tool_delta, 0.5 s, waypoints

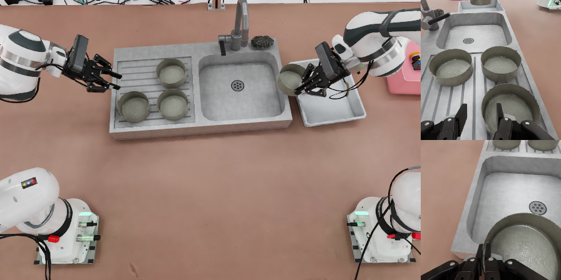R 307 883 530, -66 74 -13, -20 -2 98, 7. L -331 849 550, 77 63 -1, -1 0 -100, 43. Camera 1037, -1 93 36, 100 1 0

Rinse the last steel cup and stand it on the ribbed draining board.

R566535554471506531493 L500500500500500500499
